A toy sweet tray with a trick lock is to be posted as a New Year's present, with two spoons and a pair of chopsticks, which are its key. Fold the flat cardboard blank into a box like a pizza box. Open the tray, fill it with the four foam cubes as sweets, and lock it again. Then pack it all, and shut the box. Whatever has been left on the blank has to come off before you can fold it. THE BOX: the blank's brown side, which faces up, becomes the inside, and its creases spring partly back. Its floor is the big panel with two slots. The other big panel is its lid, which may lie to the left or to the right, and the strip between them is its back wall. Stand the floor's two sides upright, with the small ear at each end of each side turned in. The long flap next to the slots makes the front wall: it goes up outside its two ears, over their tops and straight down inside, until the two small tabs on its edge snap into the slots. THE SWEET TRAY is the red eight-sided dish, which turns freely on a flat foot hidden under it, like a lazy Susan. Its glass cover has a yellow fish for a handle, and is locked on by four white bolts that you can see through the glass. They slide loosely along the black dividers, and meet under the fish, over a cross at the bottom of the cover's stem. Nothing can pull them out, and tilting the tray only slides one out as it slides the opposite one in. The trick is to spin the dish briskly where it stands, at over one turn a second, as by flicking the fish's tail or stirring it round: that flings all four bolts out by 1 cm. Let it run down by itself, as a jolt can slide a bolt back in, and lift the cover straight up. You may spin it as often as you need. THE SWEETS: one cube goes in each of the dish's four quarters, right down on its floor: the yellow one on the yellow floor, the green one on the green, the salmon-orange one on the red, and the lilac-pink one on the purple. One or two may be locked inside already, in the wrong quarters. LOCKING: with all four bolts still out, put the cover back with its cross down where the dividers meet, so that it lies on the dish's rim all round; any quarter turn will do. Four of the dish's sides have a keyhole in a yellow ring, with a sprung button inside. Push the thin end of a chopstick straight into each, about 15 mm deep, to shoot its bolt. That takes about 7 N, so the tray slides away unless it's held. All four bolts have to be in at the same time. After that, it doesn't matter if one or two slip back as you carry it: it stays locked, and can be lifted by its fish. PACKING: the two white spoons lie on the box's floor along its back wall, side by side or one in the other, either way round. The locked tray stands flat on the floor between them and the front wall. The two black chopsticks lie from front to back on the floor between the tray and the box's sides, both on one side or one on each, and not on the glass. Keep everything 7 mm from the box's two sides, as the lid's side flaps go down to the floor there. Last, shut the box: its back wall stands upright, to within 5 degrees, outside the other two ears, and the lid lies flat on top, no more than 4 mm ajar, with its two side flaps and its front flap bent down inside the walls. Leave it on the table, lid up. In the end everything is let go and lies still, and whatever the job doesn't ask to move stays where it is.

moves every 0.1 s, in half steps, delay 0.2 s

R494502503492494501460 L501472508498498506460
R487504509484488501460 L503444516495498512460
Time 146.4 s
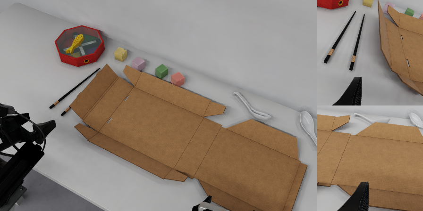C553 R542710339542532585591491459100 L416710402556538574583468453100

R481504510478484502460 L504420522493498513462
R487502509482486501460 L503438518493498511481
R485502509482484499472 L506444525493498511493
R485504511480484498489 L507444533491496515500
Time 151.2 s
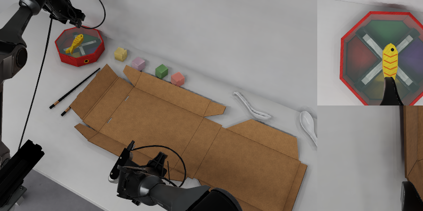C553 R496730365524583550548445568025 L425708501516591538593499463047

R492502505503496490500 L495516508496500502500
R492502505503496492500 L495514508
R491502507503496492500 L493514507
R491502507501496492500 L493516507496500502500
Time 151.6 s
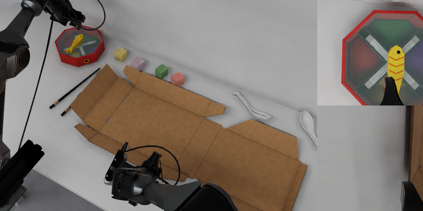C553 R494731366525583551545444570025 L425711502516592537593499463047

R496502506501498492500 L494512505
R500500504500500494500 L494506501
R504498504 L494502500
R504496504 L494500500
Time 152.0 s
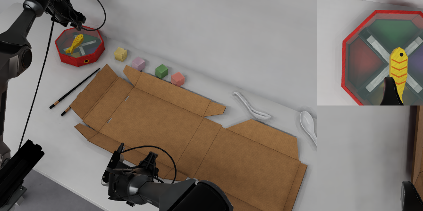C553 R493732366525582551542443571025 L425713503516592535593499463047

R504498504 L494500500
R504498502 L494502500
R504498502 L496502500
hold
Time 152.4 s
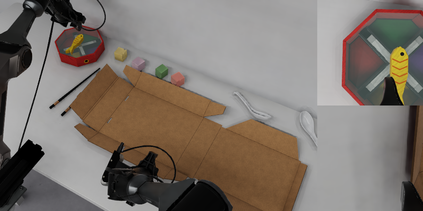C553 R493732366526582551542443571025 L424713503515592535593499463047

hold
hold
hold
R505514510 L503528506498502500500
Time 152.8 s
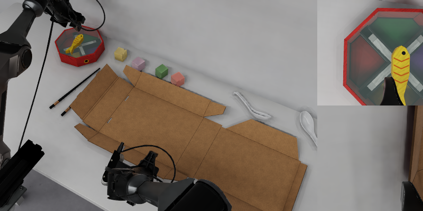C553 R493731367527582551541442570025 L424714503515592535593499463047

R512526521 L505554508494502500500
R512530523500498500500 L505562510
R514536525 L507558513
R514538523 L507544513
R514536519 L507538511500500498500
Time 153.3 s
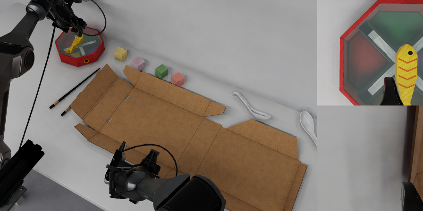C553 R495735370528581552540441570025 L424722504514594531592499462047

R513528513 L507528507
R508518505 L508524505
R504512500 L507518507
R502510496 L509518507
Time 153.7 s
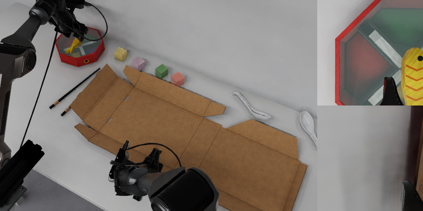C553 R496739373528581552539441570025 L424727505514594531592498462047

R502508496 L508522505
R502508496 L508524503
R502508496 L510522503
R502506496 L510516503
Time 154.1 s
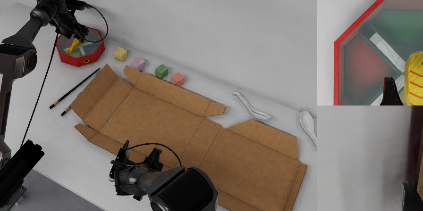C553 R497739374527581552539441571025 L424730506514594531593499462047

R502504496 L510510503
L510506501
L508504501
L510502501
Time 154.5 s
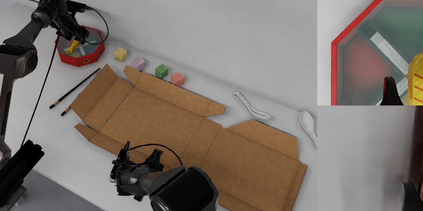C553 R497740373527582551540442571025 L424732506514594531593498462047

L510502501
L508500501
L504500500
hold
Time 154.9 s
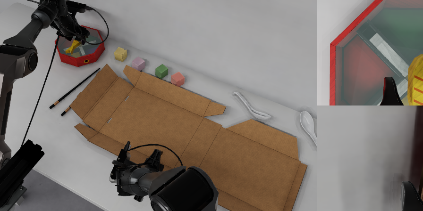C553 R497740373527582551540442571025 L424733506515594532593498462047

hold
R500500500502500500475 L500500498500500500464
R500500500500500500475 L500500498500500500464
R500498500500500500490 L502498500500500500479
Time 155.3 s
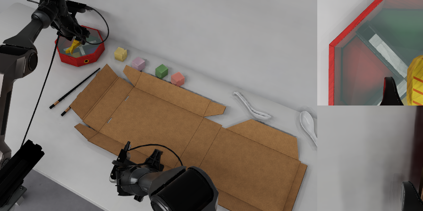C553 R497740373527582551540442571011 L425733506515594531593498462032

R500500500500498498494 L500498500500500502488
R507492487500496498494 L500498500500500502487
R514484471500494500494 L498498500500500502487
R526486456500490498494 L496468500
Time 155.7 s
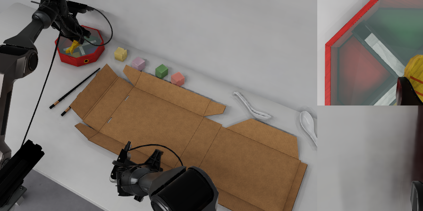C553 R497740373527581552540442571007 L425733506516594531592497462024

R529492446498490498495 L496438500
R517498459498492500500 L498440500
R518502455500490500500 L500444504
R522502448500488500496 L501448510510498497490
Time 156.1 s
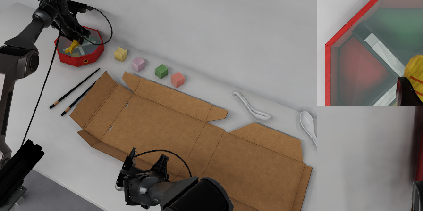C553 R502738367525581553537442572005 L425732505514595528592497461024

R517504459500490500496 L503450516514498497490
R517504461498492500497 L505450516514498497490
R515504461498492502497 L505450516514498497490
R517504459498492502497 L505450516514498497490
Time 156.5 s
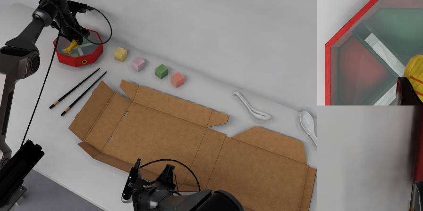C553 R505737359523581554533441574004 L425732504514596525592497461024

R510504471498494500497 L503452516514498497490
R508504475 L503456514512498497490
R508506475498496500497 L503468512510500497490
R508506475498496502497 L501484506
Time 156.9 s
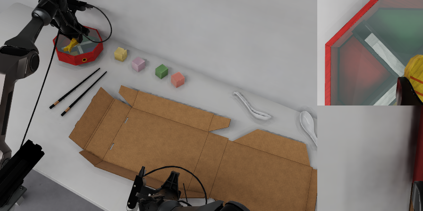C553 R508737355521581555531441575004 L425728505514595529593498462024

R510506477498496502497
R508506477 L502506498
R508506477498496500497 L500506498
R508506477 L500506498
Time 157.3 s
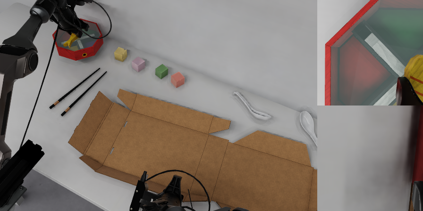C553 R509737352520581556529441575004 L425725506515594532593498462024

R506506480 L500504498
R503506486 L502504498
R503506490
R503506490
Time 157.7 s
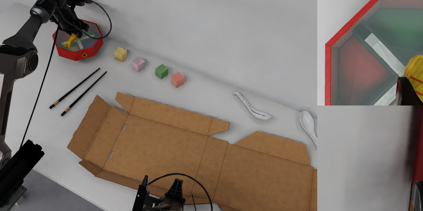C553 R510737350518581556527441576004 L425725506515594531593498462024

R503506492
R503506490
R503506492
R503504492
R502504494
R502504494
R502504496
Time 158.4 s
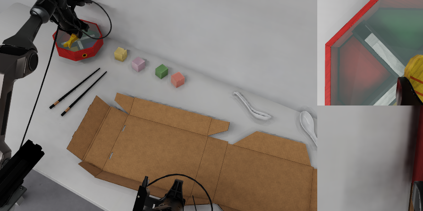C553 R510737350518581556527441576004 L425725506515594531592498462024

R502504496
R502504496
R502504496
R502502498
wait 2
R502502498
R502502498
R502502498
R502502498498500500521 L507474493504500498490
R502502498498500500521 L515446485508502499490
R500500502500500500514 L519428484512502497490
R489484507504496498500 L541434469512506497490
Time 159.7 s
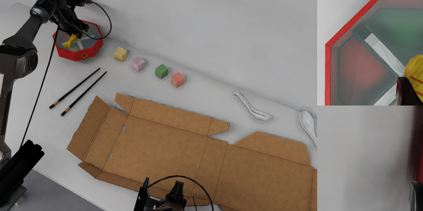C553 R511738348519582554529443577016 L425725505515594531592498462024

R486480501506494499500 L556454456508508499490
R487474493506496499500 L565474445504510498490
R491458489 L567490441502510500490
R493444485504502500500 L565492441502510500490
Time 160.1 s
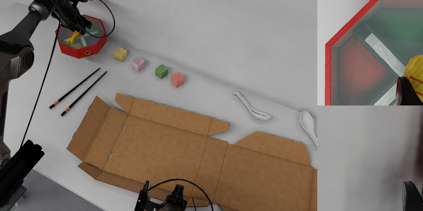C553 R510739346518583553529444578023 L432716499518592534591498458024

R493434485 L561490445502508500490
R497450492 L539488467
R512468501502510502500 L539488467504504502490
R523478510501520506500 L543488459504506502490
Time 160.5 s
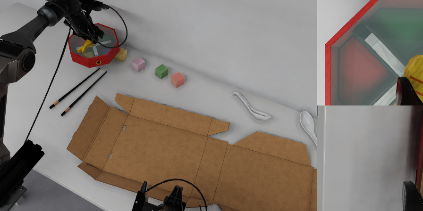C553 R509731342518583553530444577023 L445717488520593531587497451024

R531480517501526510500 L550490450502508502490
R523482516501518506500 L539490463502506500490
R523484516501518508500 L543490461502506500490
R523484518501520510500 L550492456502506500490
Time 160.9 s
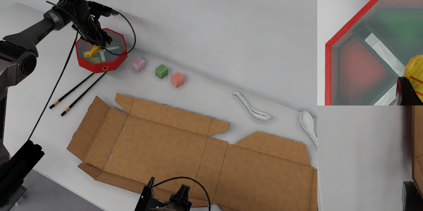C553 R513730342522584549541446574023 L452716480521593529585498447024

R528484520503524512500 L554492448502506500490
R514484519503516510500 L541492463
R514484519503516510500 L541492461502506500490
R520484522503520512500 L546492458502508502490
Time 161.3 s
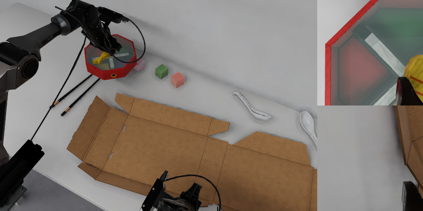C553 R519730343525586544552450569023 L461716472522594527582497443024

R528486522503524512500 L552492450502508502490
R516486521505514508500 L537492463502506502490
R518486522505514508500 L540494459502506500490
R524486522503518510500 L542494453502506500490
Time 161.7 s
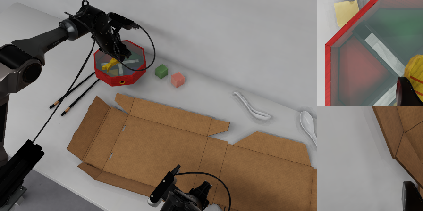C553 R523730344526588539564454562023 L469716465524594526579497439024

R530486525501524512500 L549494446502506502490
R518486522503516508500 L537492461502506500490
R520486522503516506500 L540492457502506500490
R528488520501518508500 L540492453502506500490
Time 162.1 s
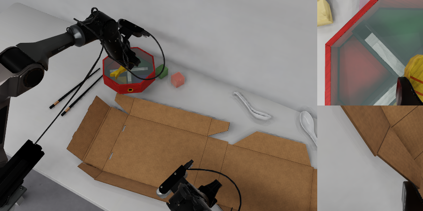C553 R527729345526590536573458554023 L476716458524594524577497436024

R534488523501524510500 L547494444502508500490
R524488520503514506500 L536496459502506500490
R524488520503516506500 L538496455502506500490
R530486523503518506500 L540494451504506500490
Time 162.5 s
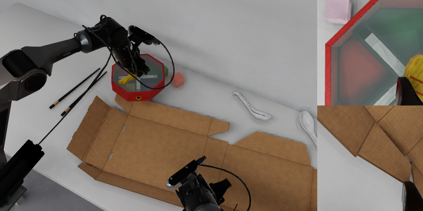C553 R532729346525592529582463545023 L485716448526594522573496431024

R538486525501524508500 L545494445504508500490
R526488522503514506500 L534494459504506500490
R528488520503516506500 L536494457502506498490
R535488519501518506500 L540494453502506498490
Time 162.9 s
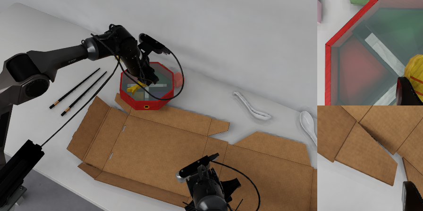C553 R536729347524594525588468534023 L492716439527594521569496428024

R542488522501524508500 L547494446504508498490
R531488519501516506500 L535494461504506498490
R531488517501516506500 L538496457504506498490
R537488515500520506500 L542500453504506500490
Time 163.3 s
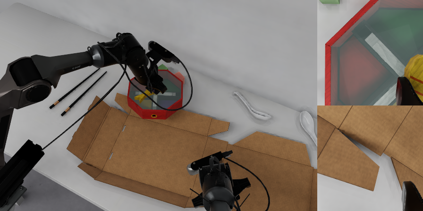C553 R541729349522595521593473523023 L498715430530593520565495425024

R545488514497524508500 L549500446504508498490
R533490509498516504500 L536502459504506500490
R534490507498516504500 L536504455502506500490
R538490507498520506500 L540504451502506500490
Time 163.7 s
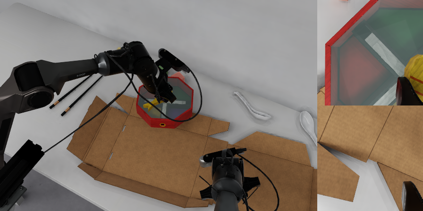C553 R546729351520596518597478511023 L506714421532593519562495421024

R545490510497526508500 L545504445504508500490
R533490509498518506500 L532504458504506502490
R536490507498518506500 L534504455504506502490
R540490507498520506500 L538504451504506502490
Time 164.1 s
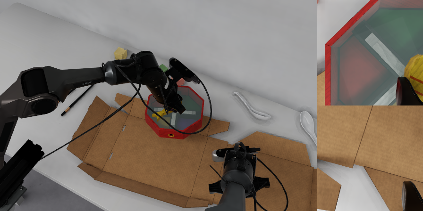C553 R551729352518597515598482501023 L512714414534592518558494419024

R548488508497524508500 L545502445504508500490
R534490505498516506500 L531502460504506500490
R534490505498516506500 L534502457502506500490
R540490505496520506500 L538502453504506500490
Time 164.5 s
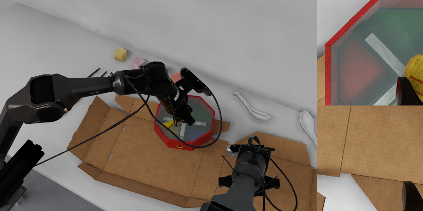C553 R557729353515598511598487487023 L519715403536592516553494415024

R548488506495524508500 L545502444504506500490
R536488505498518506500 L532502458504504500490
R536490503498520506500 L532514456504506502490
R542490505497524508500 L536526455504506504490
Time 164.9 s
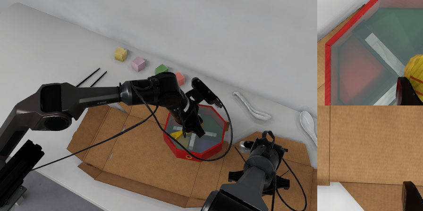C553 R563728354511599507597491476023 L526715394538592514549494413024

R548488506497528508500 L540532453504506504490
R546488506497526508500 L525546468503502508490
R540488503497524508500 L509550485503500510490
R536490501495520508500 L500548502503498510490
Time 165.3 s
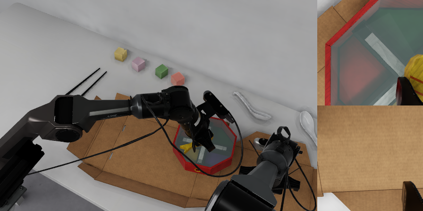C553 R569728355507600504593495463023 L532720386537592513545494411024

R530490500498518506500 L497542510503496508490
R526488500498514504500 L499532514503496506490
R520488502498510502500 L499520514
R514488501498506500500 L499516514
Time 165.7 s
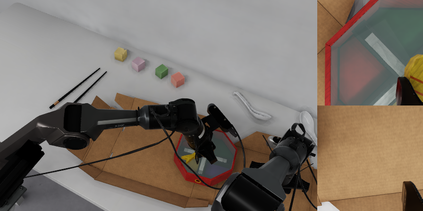C553 R573728355502600502589499454023 L532727384532594512545496411024

R510490499 L499514514
R508490499 L501518514
R508490499 L499518514
R508490499 L499520514
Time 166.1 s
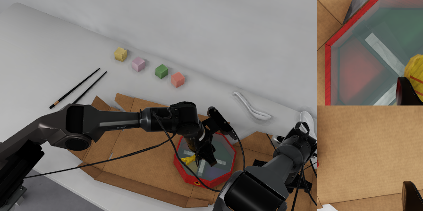C553 R574728355502600501588499452023 L532730384531594512545496411024

R508492499 L499516514
R506494499 L499508514
R504496498 L499504514
L499504514
